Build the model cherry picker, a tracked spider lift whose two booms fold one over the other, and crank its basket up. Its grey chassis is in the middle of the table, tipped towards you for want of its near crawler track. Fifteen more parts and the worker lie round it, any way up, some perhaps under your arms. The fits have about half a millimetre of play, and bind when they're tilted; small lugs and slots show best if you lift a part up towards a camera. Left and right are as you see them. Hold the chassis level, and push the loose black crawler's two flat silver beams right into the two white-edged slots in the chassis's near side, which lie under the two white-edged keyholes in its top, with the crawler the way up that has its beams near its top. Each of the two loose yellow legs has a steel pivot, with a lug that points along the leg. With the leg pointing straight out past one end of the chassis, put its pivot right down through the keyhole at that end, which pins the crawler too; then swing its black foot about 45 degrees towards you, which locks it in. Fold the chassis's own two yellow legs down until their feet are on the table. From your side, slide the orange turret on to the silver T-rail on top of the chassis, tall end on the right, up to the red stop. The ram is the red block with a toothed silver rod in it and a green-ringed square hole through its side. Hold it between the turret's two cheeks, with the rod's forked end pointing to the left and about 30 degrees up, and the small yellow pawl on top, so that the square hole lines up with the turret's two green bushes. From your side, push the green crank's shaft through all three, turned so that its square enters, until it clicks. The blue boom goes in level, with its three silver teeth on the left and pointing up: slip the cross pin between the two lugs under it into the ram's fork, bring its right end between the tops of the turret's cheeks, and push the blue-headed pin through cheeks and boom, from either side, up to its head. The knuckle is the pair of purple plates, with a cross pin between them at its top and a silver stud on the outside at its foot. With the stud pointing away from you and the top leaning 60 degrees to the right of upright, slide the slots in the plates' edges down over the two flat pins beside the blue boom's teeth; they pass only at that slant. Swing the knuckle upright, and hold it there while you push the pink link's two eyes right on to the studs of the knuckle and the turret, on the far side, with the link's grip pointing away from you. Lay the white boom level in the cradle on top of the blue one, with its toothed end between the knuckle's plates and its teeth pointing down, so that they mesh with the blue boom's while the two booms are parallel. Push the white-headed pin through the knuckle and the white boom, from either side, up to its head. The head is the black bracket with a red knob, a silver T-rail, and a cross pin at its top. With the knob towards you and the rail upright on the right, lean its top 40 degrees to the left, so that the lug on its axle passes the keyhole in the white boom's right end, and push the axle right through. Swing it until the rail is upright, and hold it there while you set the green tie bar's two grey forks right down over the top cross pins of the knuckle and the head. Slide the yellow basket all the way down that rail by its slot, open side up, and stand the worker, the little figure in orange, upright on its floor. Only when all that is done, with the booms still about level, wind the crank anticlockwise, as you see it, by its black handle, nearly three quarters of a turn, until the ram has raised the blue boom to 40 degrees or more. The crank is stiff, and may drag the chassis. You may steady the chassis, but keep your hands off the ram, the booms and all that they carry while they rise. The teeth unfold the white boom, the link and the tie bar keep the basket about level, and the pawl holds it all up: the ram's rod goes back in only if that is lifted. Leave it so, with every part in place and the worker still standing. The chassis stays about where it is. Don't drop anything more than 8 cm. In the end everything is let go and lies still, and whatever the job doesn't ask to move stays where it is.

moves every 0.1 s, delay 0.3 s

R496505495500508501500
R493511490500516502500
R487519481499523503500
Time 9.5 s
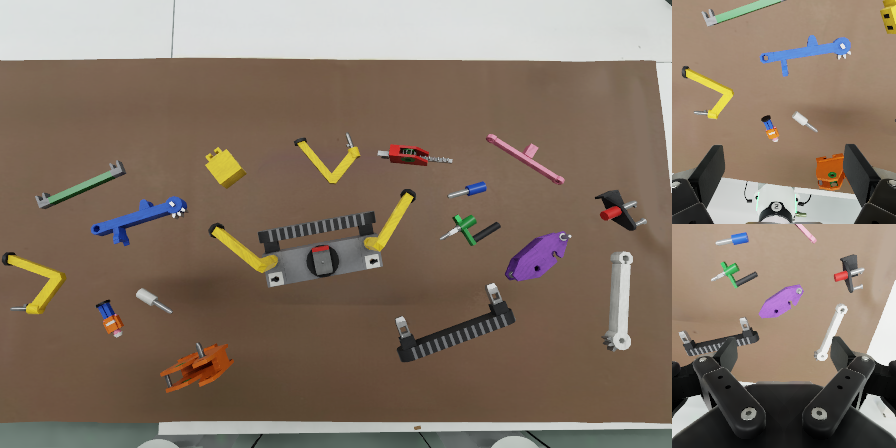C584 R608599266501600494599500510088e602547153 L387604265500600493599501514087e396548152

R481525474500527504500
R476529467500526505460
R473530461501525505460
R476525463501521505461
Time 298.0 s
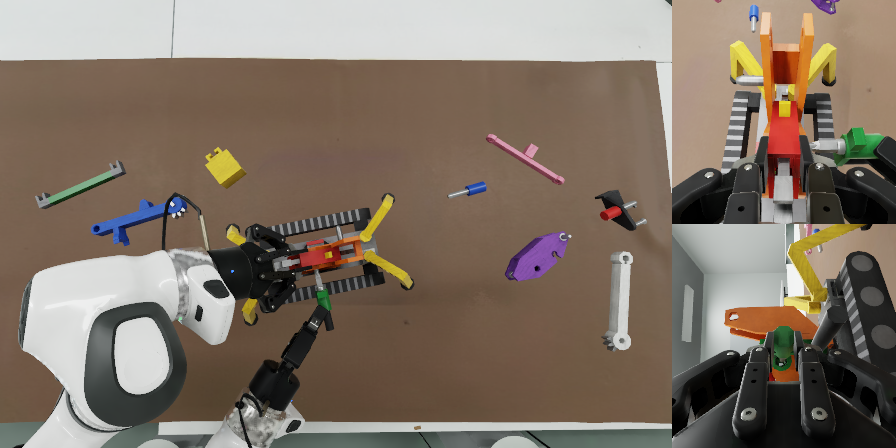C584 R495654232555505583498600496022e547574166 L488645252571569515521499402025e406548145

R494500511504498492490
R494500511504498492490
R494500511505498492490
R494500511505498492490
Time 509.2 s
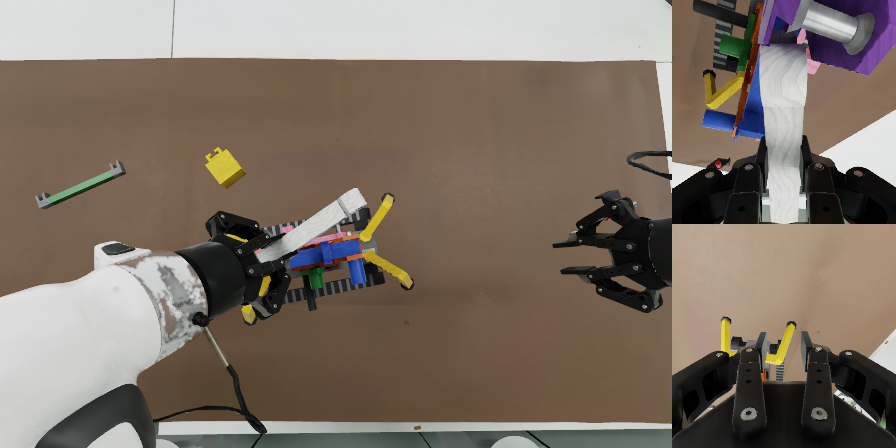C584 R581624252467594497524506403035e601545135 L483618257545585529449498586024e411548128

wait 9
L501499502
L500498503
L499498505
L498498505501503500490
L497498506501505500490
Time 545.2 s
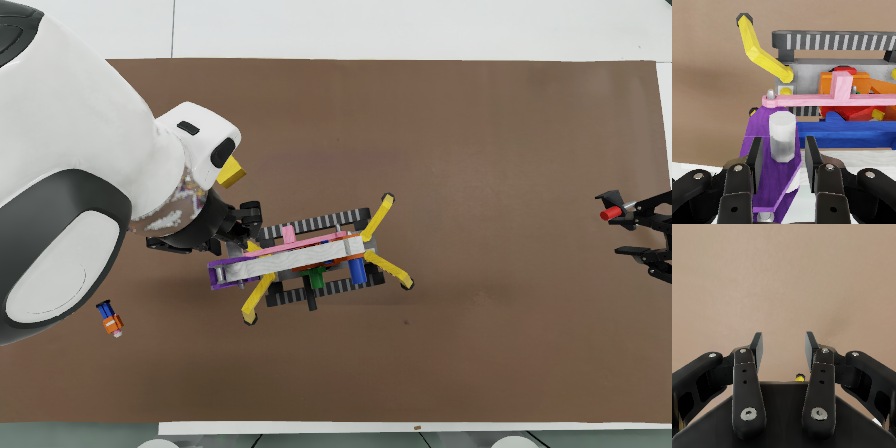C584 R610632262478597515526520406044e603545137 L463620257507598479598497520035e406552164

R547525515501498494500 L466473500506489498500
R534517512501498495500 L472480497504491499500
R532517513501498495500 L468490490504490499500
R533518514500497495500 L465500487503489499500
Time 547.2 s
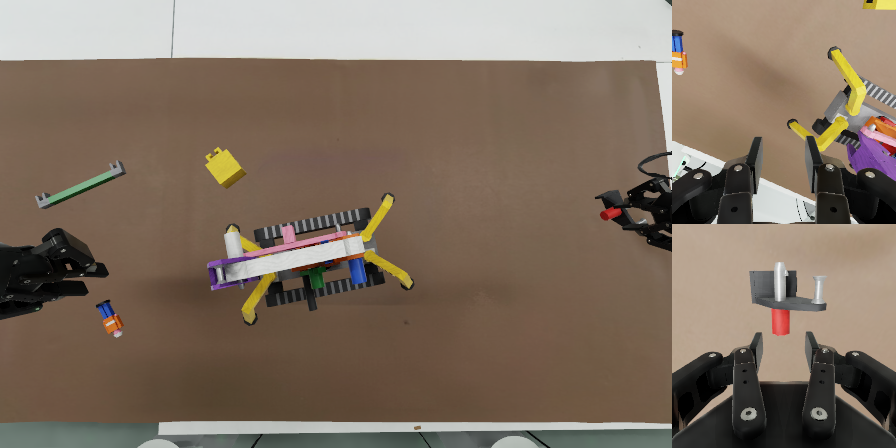C584 R643669273495599511537512408044e610552166 L416619245523597493575486565035e400547130

R505498501 L485504493503494496500
R504499501 L488502494503496496500
R503500500 L490501496503497497500
L491500497503497497500
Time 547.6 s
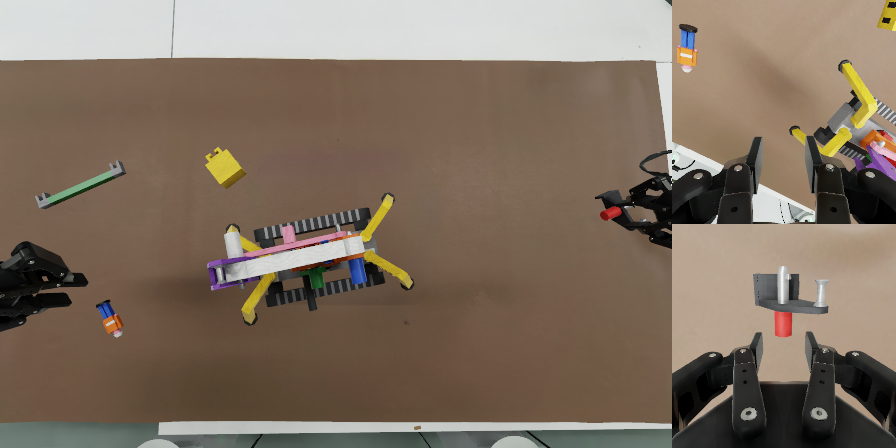C584 R644668274496599511539512409044e610552166 L408623242528596497567482572035e400547125

L492499497503497497500
L492499497503498497500
L491499497502498498500
L494498499
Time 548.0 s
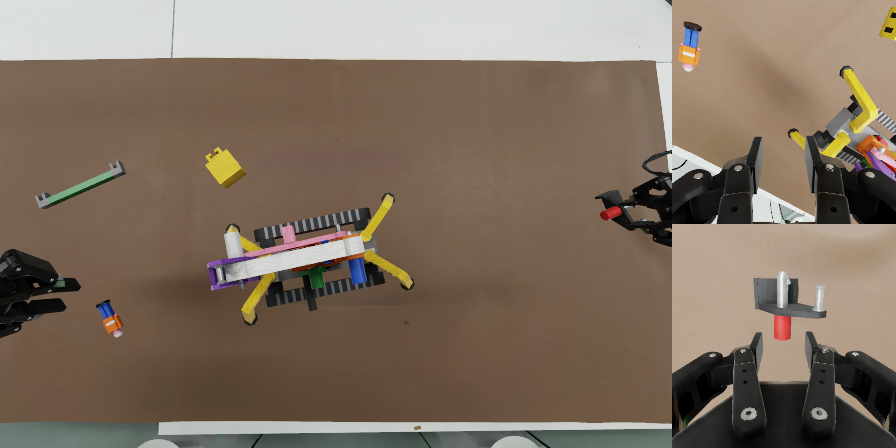C584 R645668274496599511539512409044e610552166 L405624240531595500563479575035e400548122

L497497500
L499496501
L500495502
L500495502
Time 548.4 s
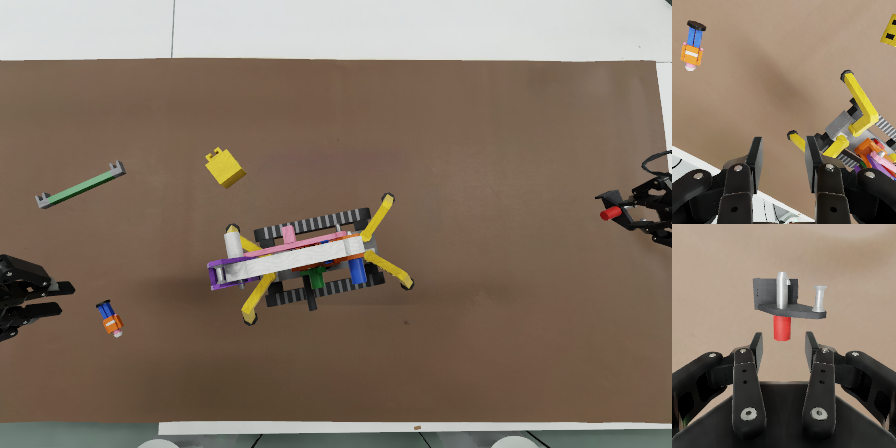C584 R645668274496599511539512409044e610552167 L403625239532595502561478577035e400548120

L500495502
L499495502
L499496502
L499497502
L500498502
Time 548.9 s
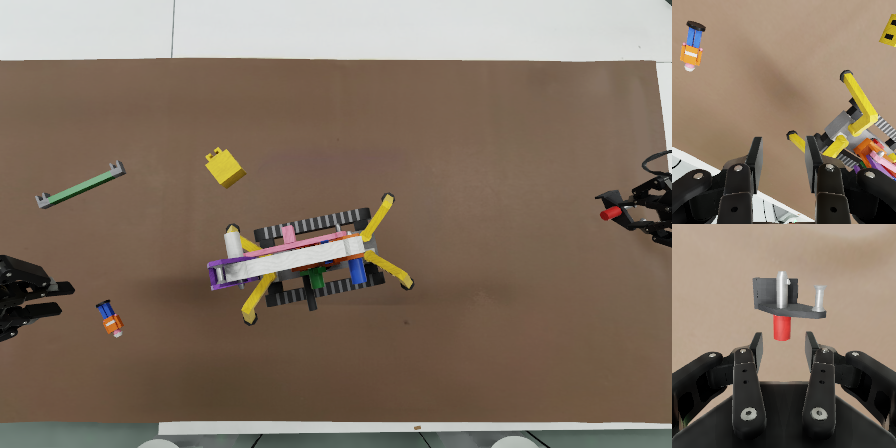C584 R645668274496599511539512409044e610552167 L403625239532595502561477576035e401548120

L501498502
L501499501
hold
hold
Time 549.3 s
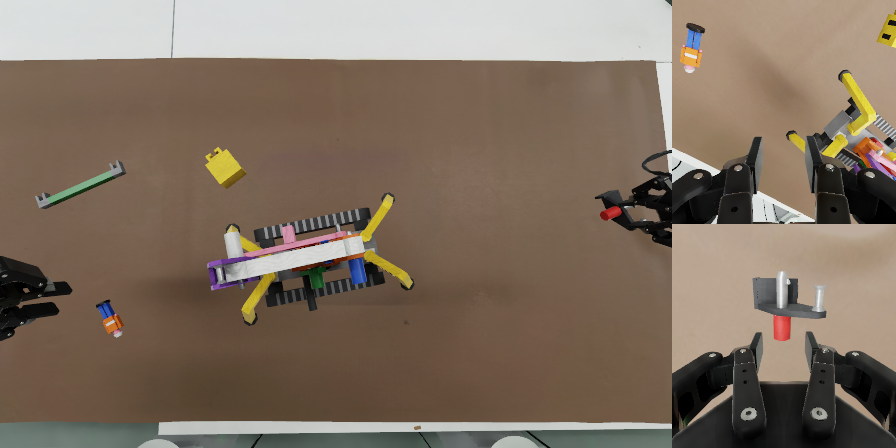C584 R645668274496599511539512409044e610552167 L403624239532595503561477576035e400548120

hold
R499509501
R499517502
R499522503
R499523504
R498520505
R498516504
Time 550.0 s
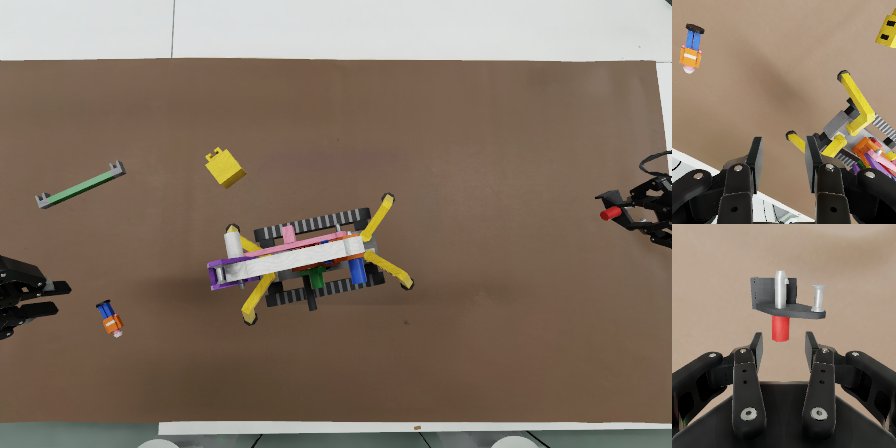C584 R645671274496599510539511409044e610553168 L403624240532595503561477576035e400548120

R497513504
R497511504
R497511504
R497511504
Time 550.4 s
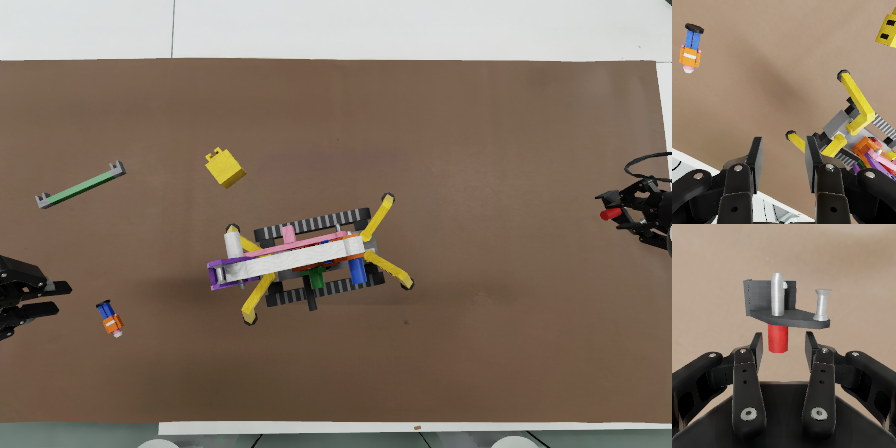C584 R645676274496600509539509408044e611554171 L403624240532595503561477575035e400548120

R497509503
R497506503
R496503503
R496502503
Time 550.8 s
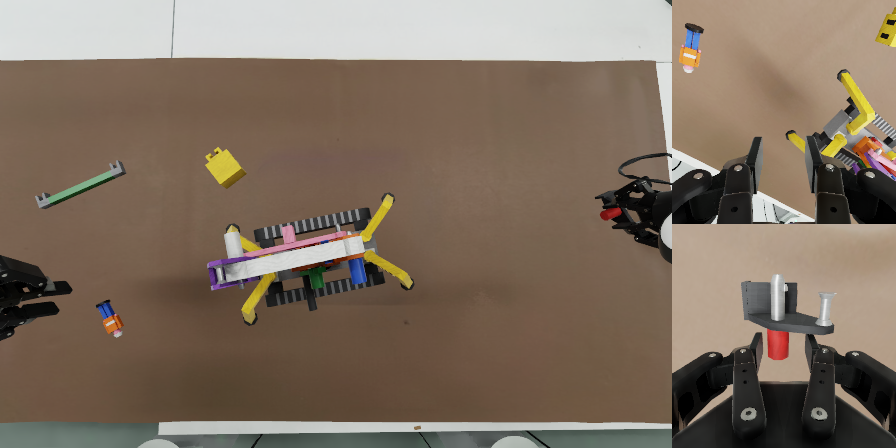C584 R645679275497600509539509409044e611555173 L403624240532595503561477575035e400548120

R496501503503500501500
R496501503503500501500
R496502501
R496502500
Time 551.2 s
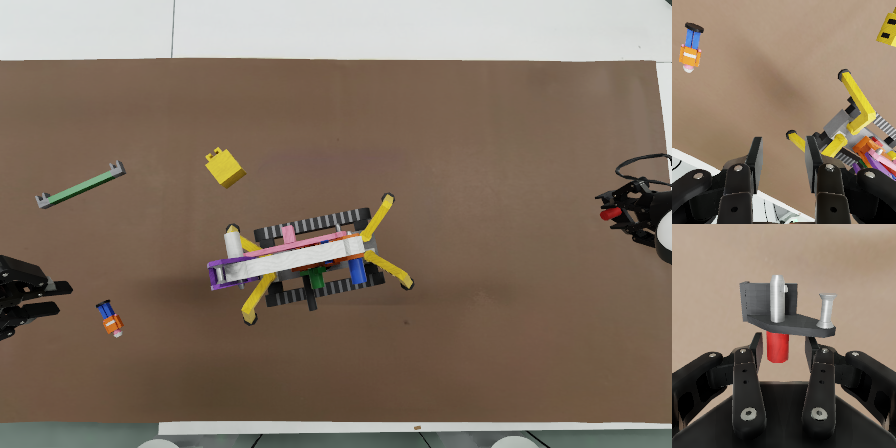C584 R645679275497600509540509409044e611555173 L403624240533595503561477575035e400548120

R497502499
R498500499
hold
hold
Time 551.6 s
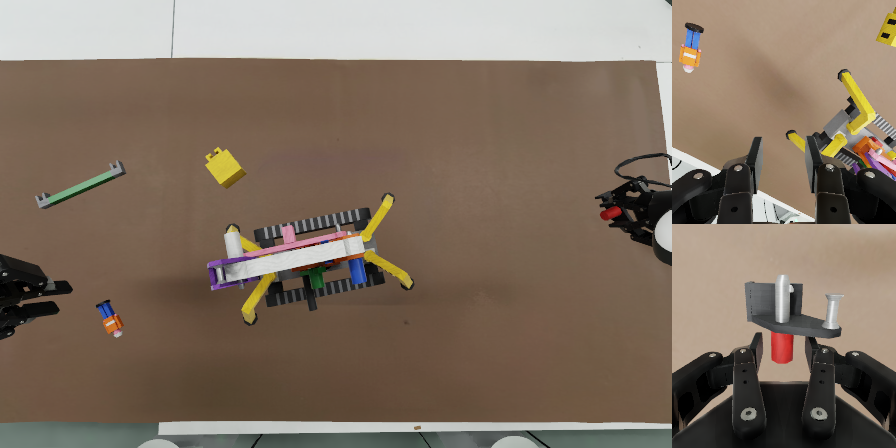C584 R644680276496599511540511409044e611555173 L403624240533594502561477575035e400548120

hold
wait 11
R500499499500500500460
R500500499500500500460
R500500499499500500460
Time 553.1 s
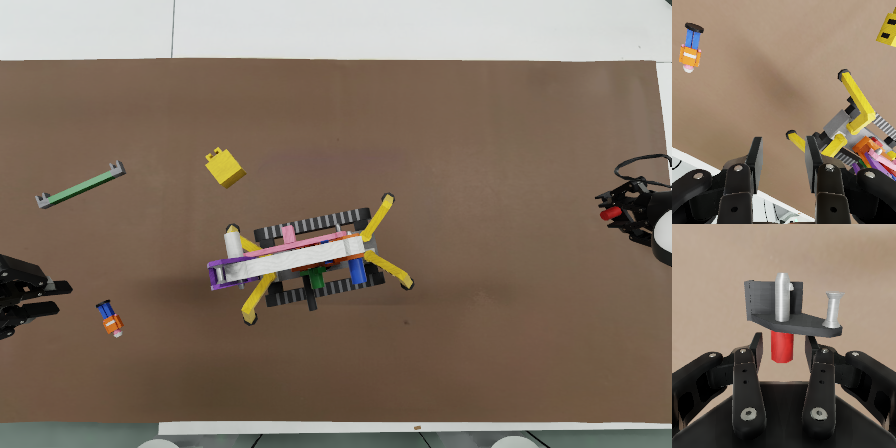C584 R644680276496599511539512409044e611555173 L403624240533594502561477575035e400548120

R500500499499500500472
R500500498499500500480
R500500498499500500480
R500500498499500500480
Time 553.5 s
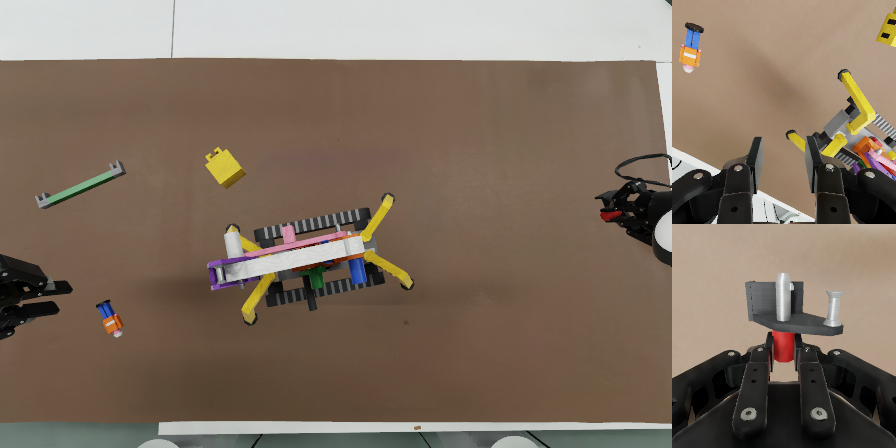C584 R644679276496599511539512409021e611555173 L403624240533594502561477576035e400548120

hold
hold
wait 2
R501498500
R501495500
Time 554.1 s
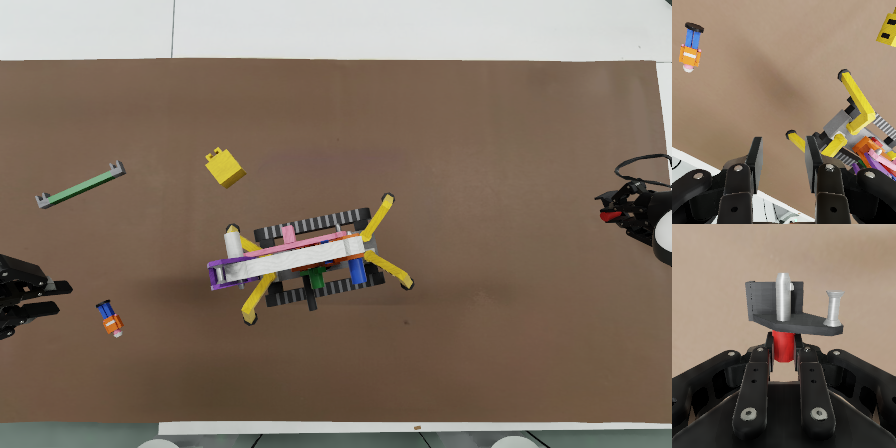C584 R644679275496599511539512409021e611555173 L403624240533594502561477576035e400548120

R501488500
R502480501
R502470502
R503462503
R504469503
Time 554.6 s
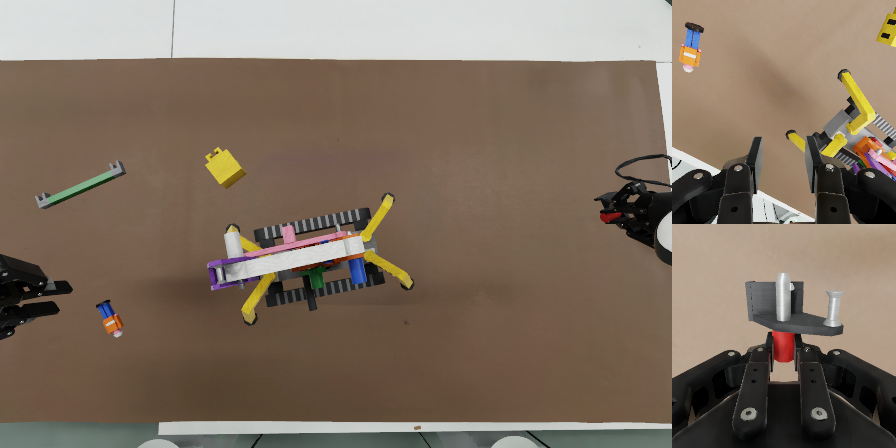C584 R643678275495599510540511409021e610554171 L403624240533594502561477576035e400548120

R505480503
R506491503
R507498503
R507500504
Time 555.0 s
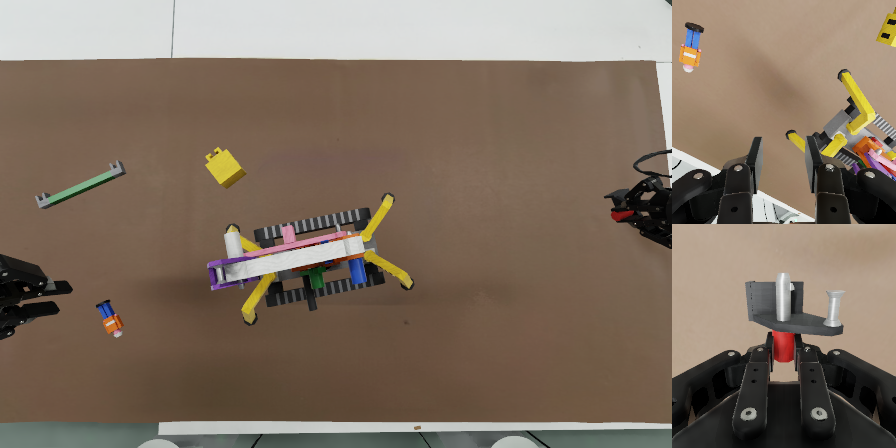C584 R642669274494599511540513409021e610552168 L403624240533594502561477576035e400548120

R507500504
R505500504
R503501504
R502502504
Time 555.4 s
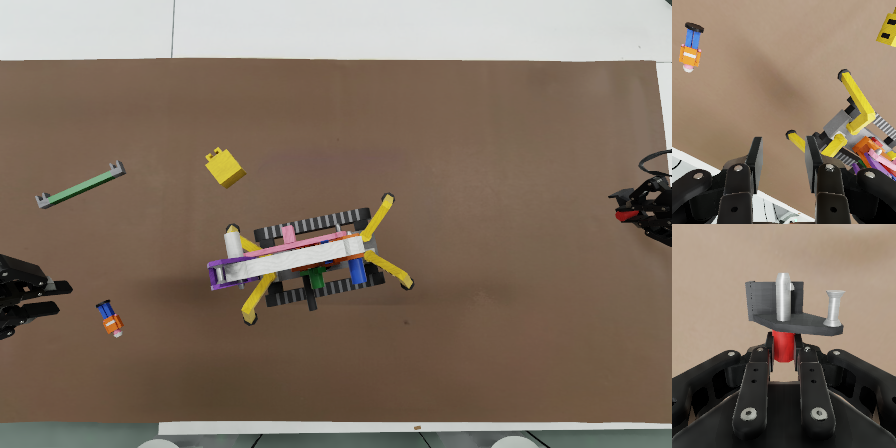C584 R643668274495599511540512409020e610552167 L403624240533594502561477576035e400548120

R501503503
R501503502
R501503502
R501502501
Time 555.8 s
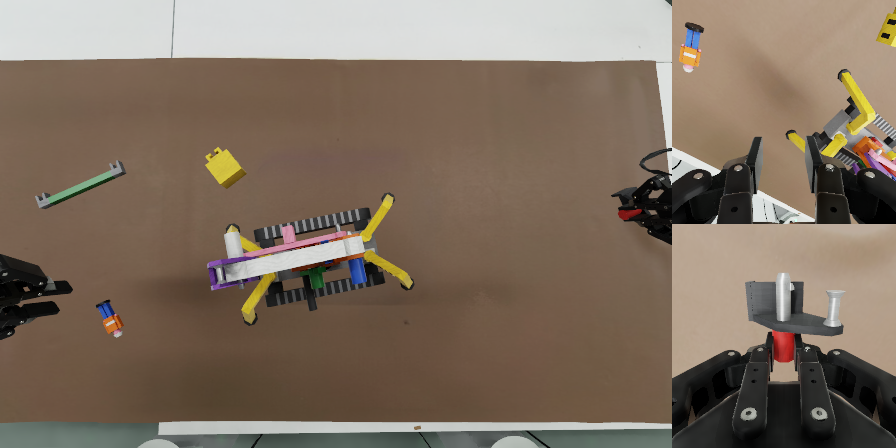C584 R644668275496599511539511409020e610552167 L403624240533594502561477576035e400548120

hold
hold
hold
hold
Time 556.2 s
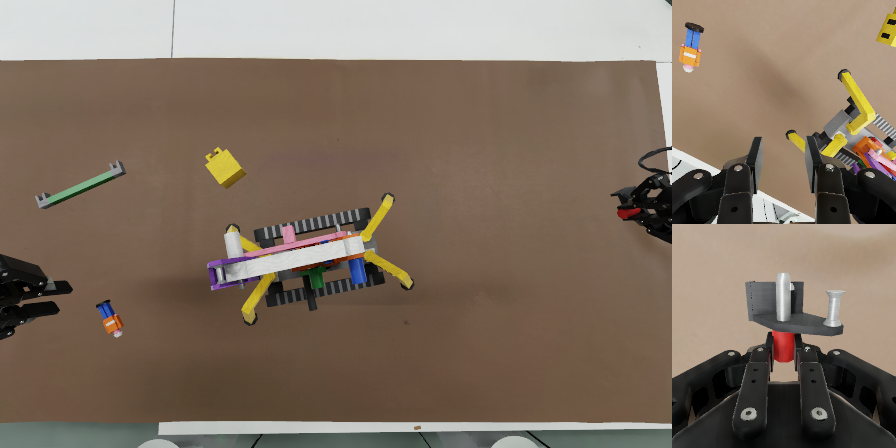C584 R644669275496599510539511409020e610552168 L403624240533594502561477576035e400548120

R489493498500493503490 L506491502496494496500
R479487496500486506490 L512483504492489493500
R468481494501481508490 L521471508489485490535
R459475493503479510490 L528464513488485489535
R460475492504482510490 L526469515490487490534
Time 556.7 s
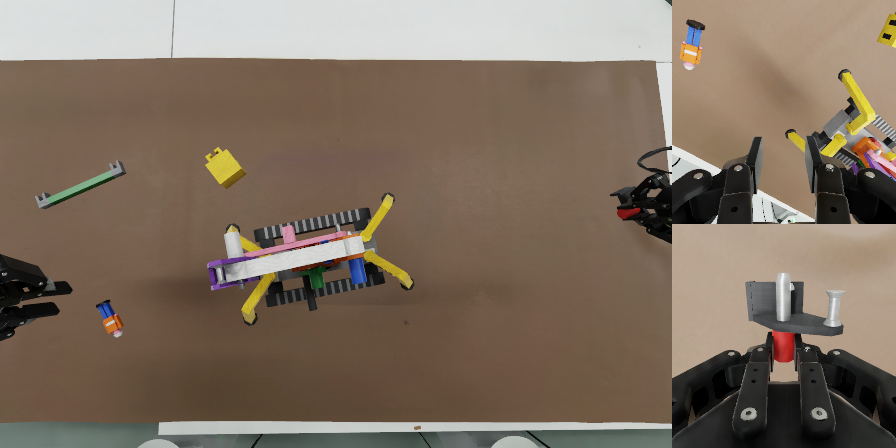C584 R643668275495599509543510410020e610552168 L404623239534594501557479579035e400548121

R459473490504483510490 L528470518490489491521
R458473489505483510490 L530469519490490491508
R455473488505483510490 L534466519489490491500
R464479489505487508490 L527474517492493493500
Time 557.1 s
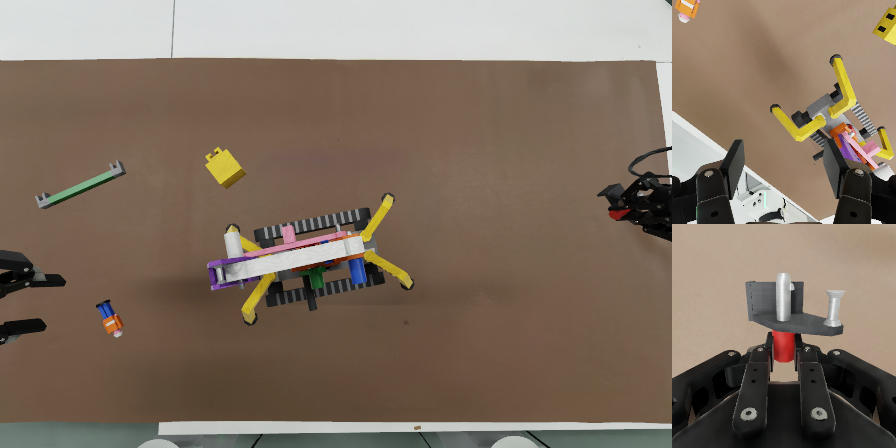C584 R635663274488599507559513420020e609551166 L410613240541591498543483589070e400547123

R463478488505488508490 L528474517492493493500
R460478486505486509490 L530472517491493493500
R455475484506484509490 L534467517490492492500
R462479485505488508490 L527474516492494494500
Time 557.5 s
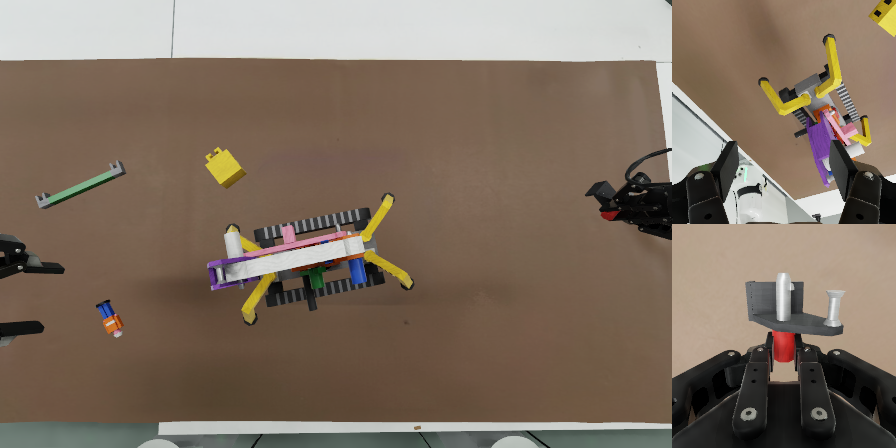C584 R626658274483598507569517429020e607550162 L418604242546588494534489594070e399547127

R461478484506488508490 L529474517492494494500
R458477483506487508490 L532472517491493493500
R454475482507484509490 L536468517490493492500
R462479484506488508490 L529475516492495494500
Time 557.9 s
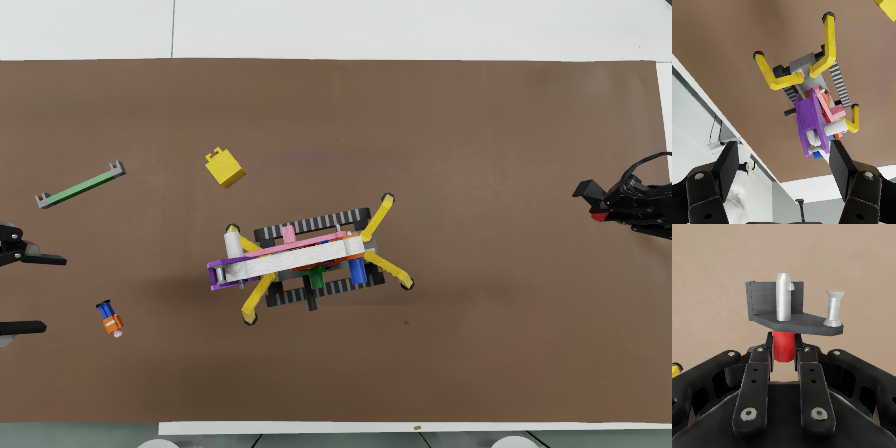C584 R617652273478597506577522439020e606549159 L425595244550586491525495597070e399547131

R461479483506487507490 L530474516492495494500
R460478483506486508490 L533473517491494493500
R454476482507484508490 L538468517490493493500
R463480484506488507490 L531476515492495494500
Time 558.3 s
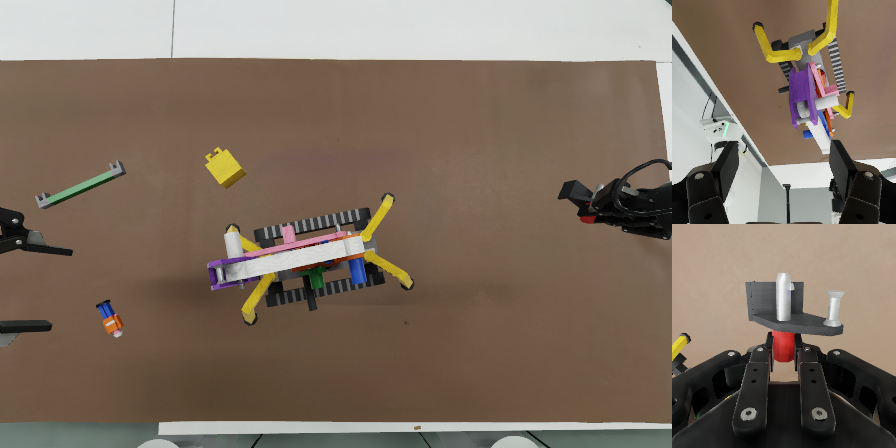C584 R608647271473596506583526451020e604548155 L433587245554583488518502598070e399546135

R462478484507488507490 L533476515491495494500
R460477483507487508490 L535475515490494493500
R455475482507484509490 L540471515488493492500
R464480483506488508490 L532477514491495493500
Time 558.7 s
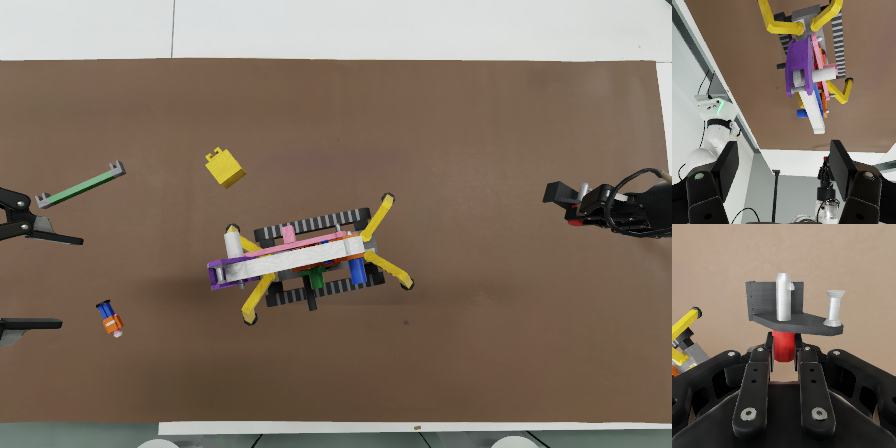C584 R598642269470595506588530463020e603547151 L442579247558580486511510599070e399547140

R462478483506487507490 L535479513489495493500
R459477483507486508490 L539480513488494493500
R455475483507484508490 L543479512486493493500
R452472483508483509490 L546484511485492493500
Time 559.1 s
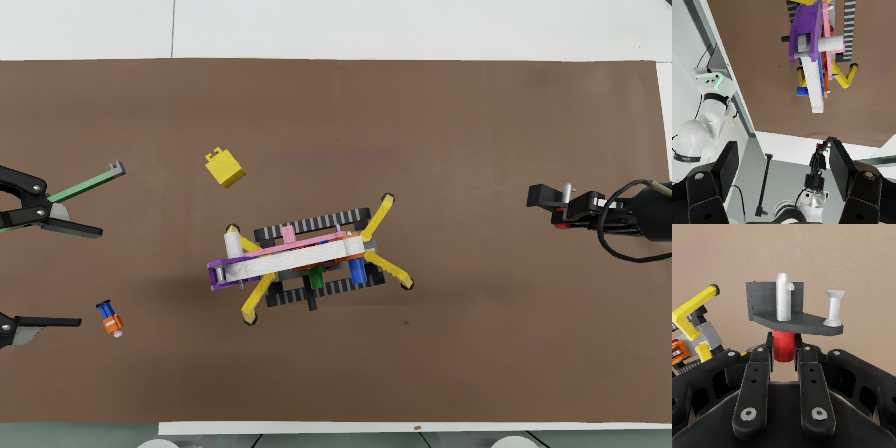C584 R589636267465594505591535476020e602546148 L451573248562576483504519598070e399547144

R451470483508482509490 L547489509484492492500
R454470484508483509490 L544494508485492492500
R455470485508483509490 L543505506490494493500
R455470486508483509490 L543515505494496494500
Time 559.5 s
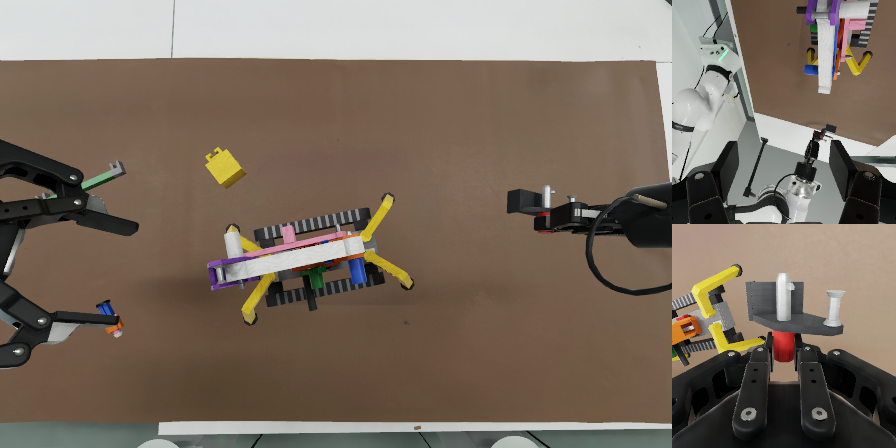C584 R577631264461592504592539493020e601546145 L463568248567571478496533594070e400548149

R455470486507483509490 L544523502497497495500
R465477488506487508490 L534520502498498495500
R464476488506486508490 L522512503499498496500
R461474488506485509490 L511505505500497496500
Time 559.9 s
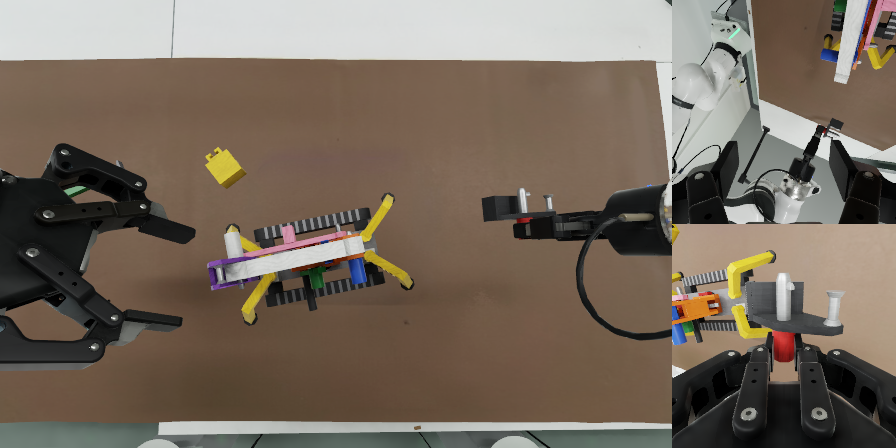C584 R565624262457590502590543511020e600545143 L474571247569567474494541591070e401548150

R459473487507484509490 L506500507500497496500
R455470487507483510490 L505499507500497496500
R453469486507482510490 L505499506500497496500
R456471487507483510490 L504500505500498496500
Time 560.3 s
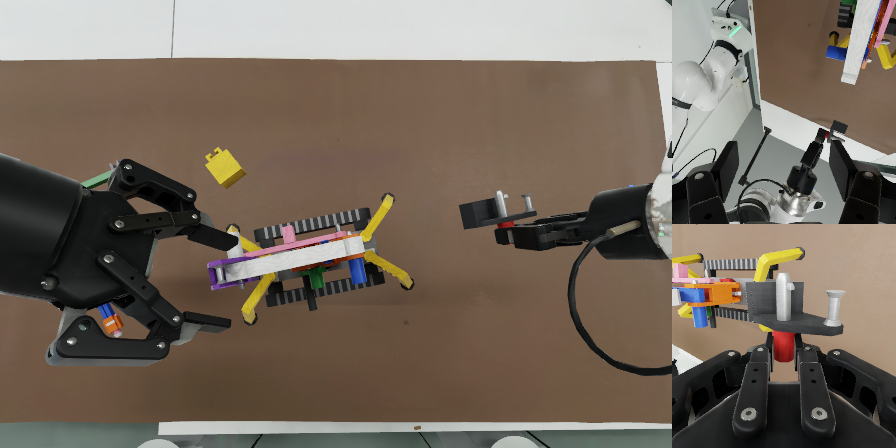C584 R556619260454589500586545525020e599545142 L479574246569567473494542591070e401548150

R455471487507482510490 L502501503
R454471488507481511490
R458473489506483510490
R456473491506482511490
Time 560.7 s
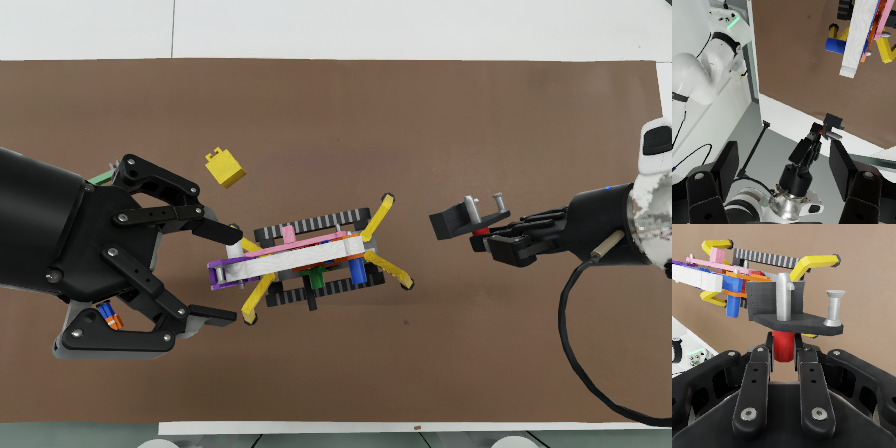C584 R545612257450586497578547541020e599545142 L480574248572565475493543590070e402548150

R454473492506481511490
R458476494505483511490
R456476495505482512490
R454475494505480513490
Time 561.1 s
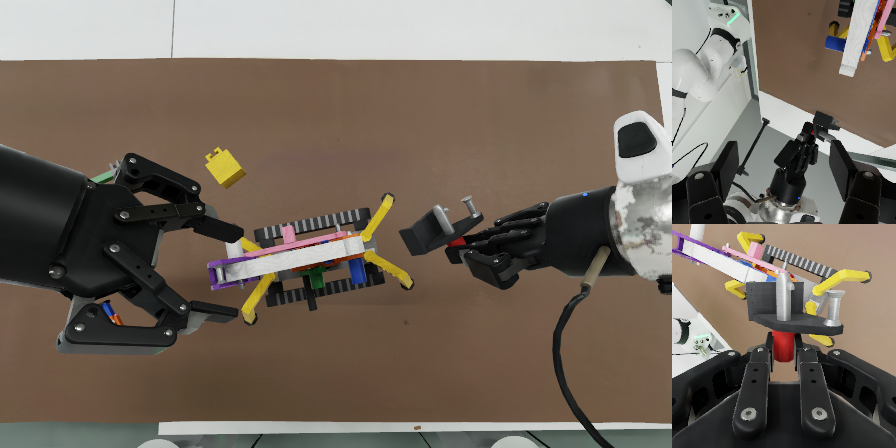C584 R534604254446584493567548557020e598545143 L480574248572564475493543590070e402548150

R460478495505482512490
R457476495505481512490
R455474494505480513490
R462478495504484512490
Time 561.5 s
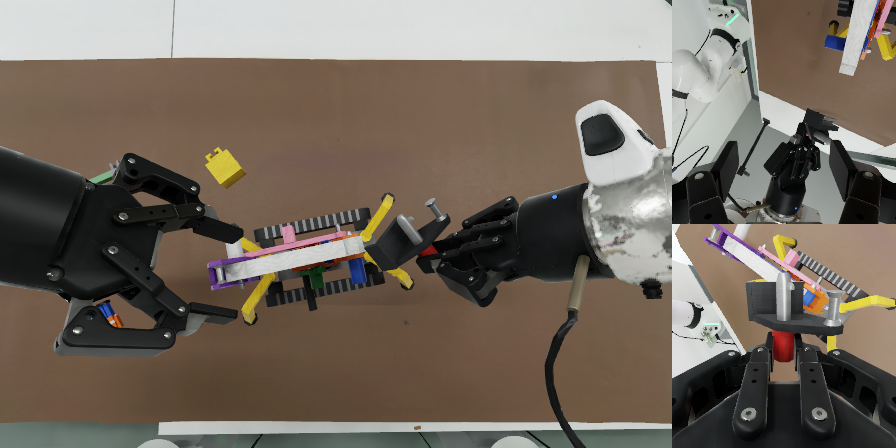C584 R523599252442581487552548570020e597546146 L480574248572564475494542590070e402548150

R460477496505482514490
R461477495505481515490
R467480496504484513490
R468480496503484513490
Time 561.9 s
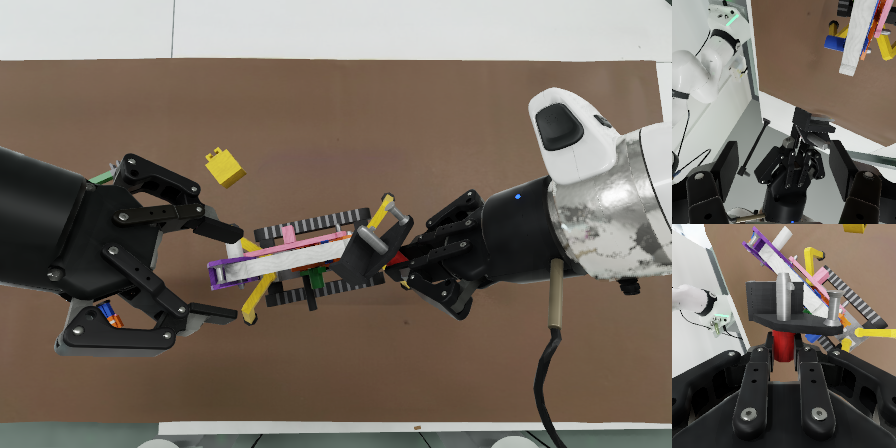C584 R514593250440578482537547580020e595547150 L480574248572564475494542590070e402548150

R469480496503484513490
R470480496503485514490
R476483498502488512490
R478485498502490511490
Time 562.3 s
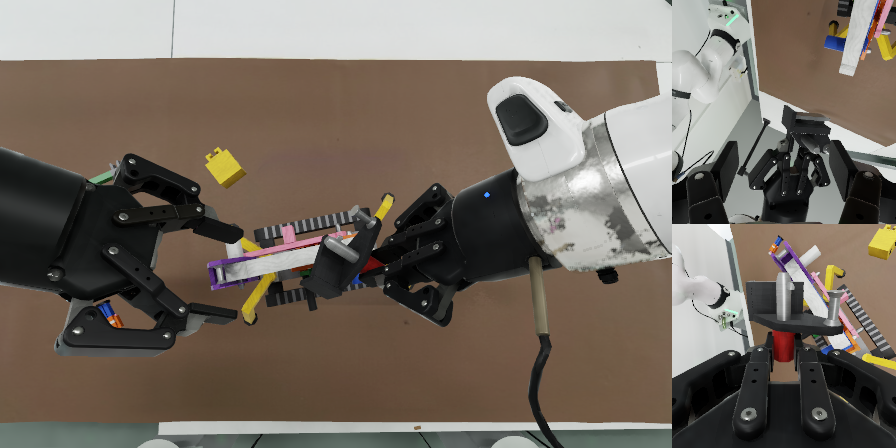C584 R507590248437574475520546586020e593548154 L480574248572564475494542590070e402548150

R480485497501491511490
R480485497501491511490
R481486496501491511490
R481486497501492510490
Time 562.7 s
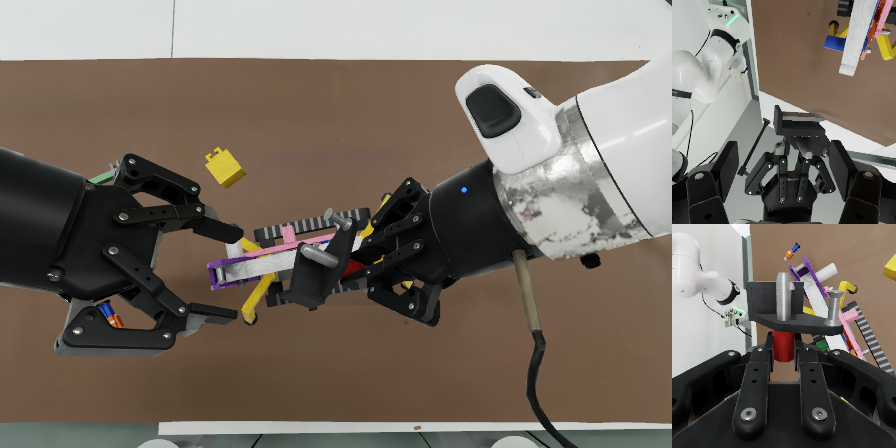C584 R502587248436571471509544589020e592549158 L480574248572564475494542590070e402548150

R481486497501492510490
R482486497501493510490
R485487497500494509490
R488489498500496508490
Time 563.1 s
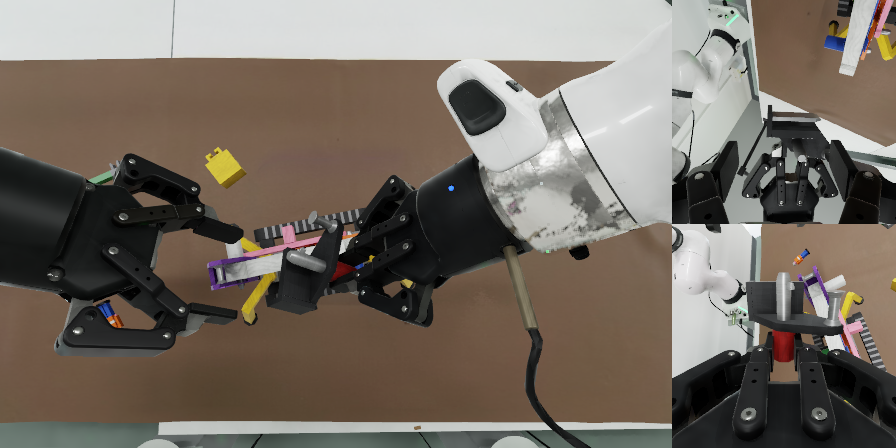C584 R499586247435569468501543590020e591550160 L480574248572564475494542590070e402548150

R489490498499497508490
R490490498499498507490
R490491498499498507490
R491491498499498507490
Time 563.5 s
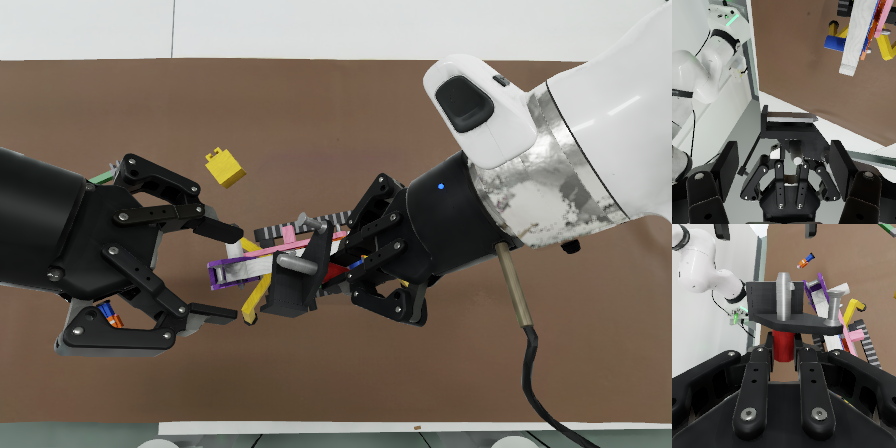C584 R498585247435568467498542591020e591550162 L480574248572564475494542590070e402548150

R493493498499498506490
R496495499499499504490
R499497500
hold
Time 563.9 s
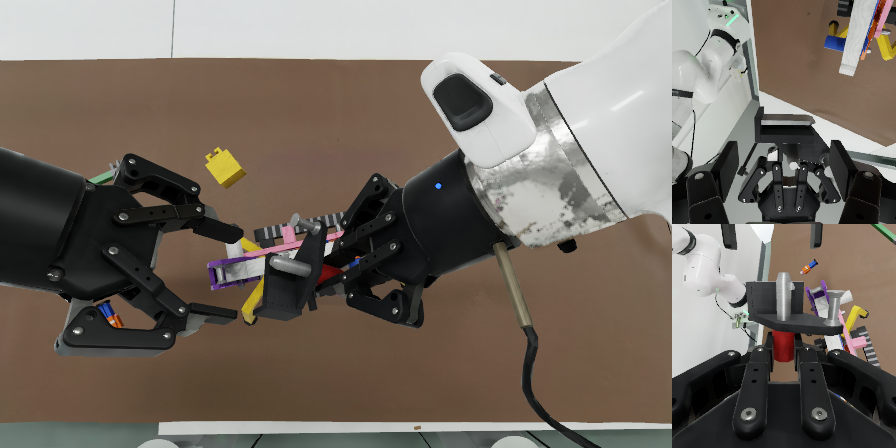C584 R496583247432565465494542590020e591550162 L480574248572564475494542590070e402548150

hold
hold
hold
hold
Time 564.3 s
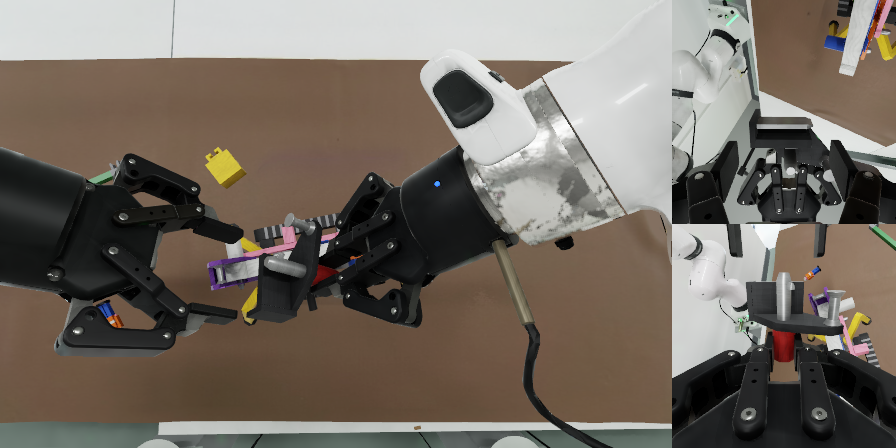C584 R496582247431563465493543590020e591551162 L480574248572564475494542590070e402548150

hold
L503503499
L507506497500499499500
L510508496
L513510495
L515510495
L516510495
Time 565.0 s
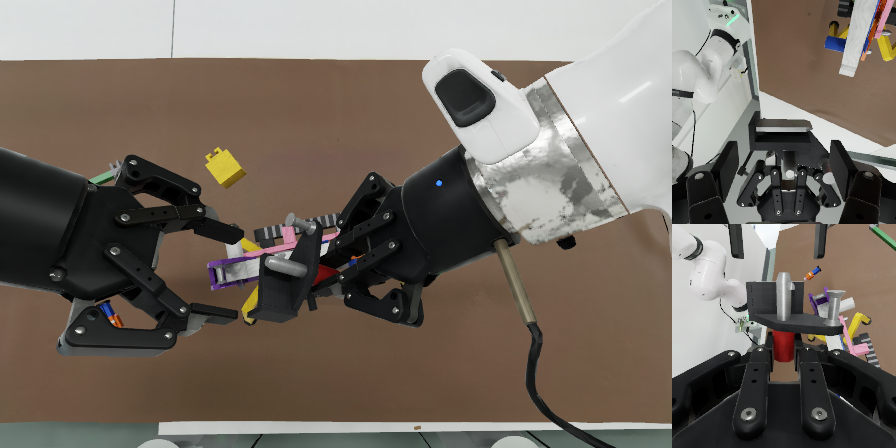C584 R496582247431563465493543590020e591551162 L480575248573564475494543590070e402548149

L515509496
L514508496
L512507497
L511506497
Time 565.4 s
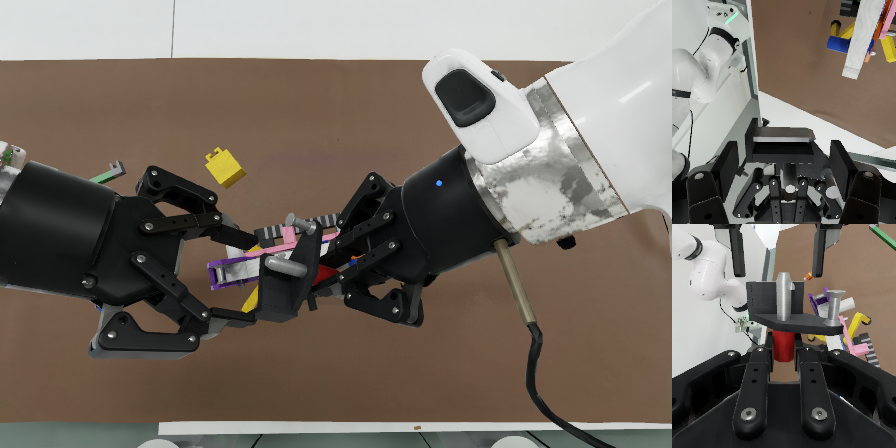C584 R496582247431563465493543590021e591551162 L483578246573564475493543590070e402548148

L512506497
L512506497
L510504498
L508502498
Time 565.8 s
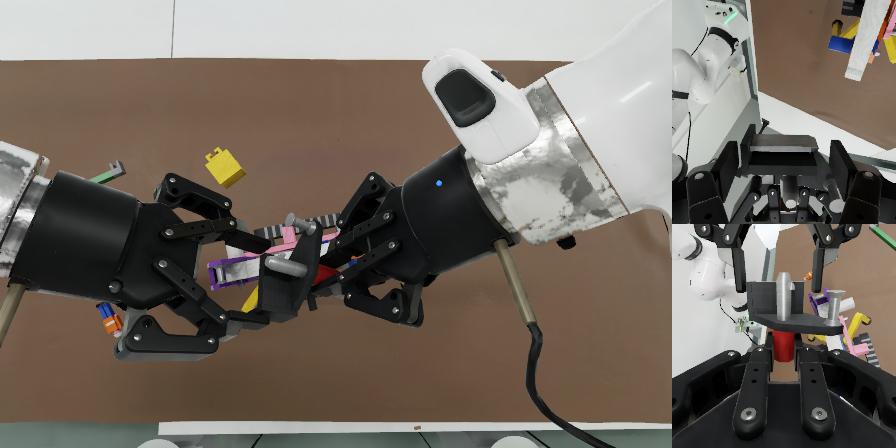C584 R496582247431563465493543590021e591551162 L486580246573564475493543590070e402548148

L506501499
L505500499
L505500499
L505500499
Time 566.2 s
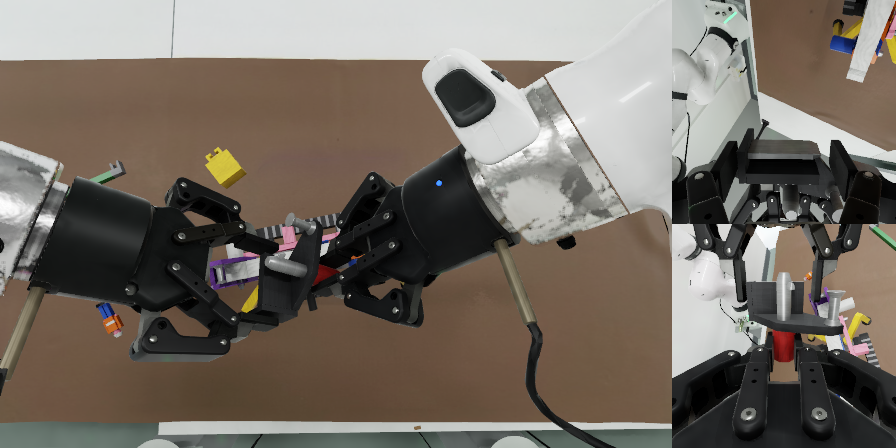C584 R496582247431563465493543590021e591551162 L487581245573564475493543590070e403548147

L505500499
L504500500
hold
hold
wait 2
